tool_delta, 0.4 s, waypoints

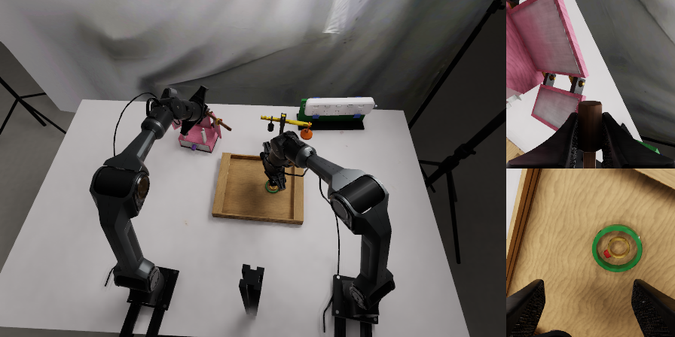R 58 840 478, -13 97 19, 30 22 -93, 68. L -162 721 646, 29 71 64, 47 -69 56, 17. Camera 930, 0 86 51, 100 0 0

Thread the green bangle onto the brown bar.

R506515515484505499500 L500500500500500500483
